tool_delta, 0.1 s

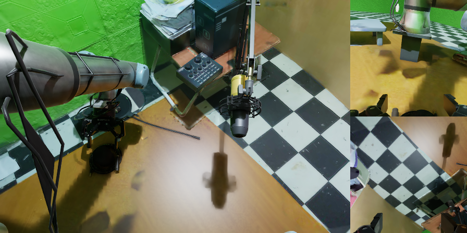R 421 279 180, 7 89 46, -99 0 16, 88. L -277 719 276, -5 46 -89, -99 -13 -1, 87. Camera 842, -2 87 49, 100 3 0

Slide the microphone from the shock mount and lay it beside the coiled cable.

L527463477514493471501
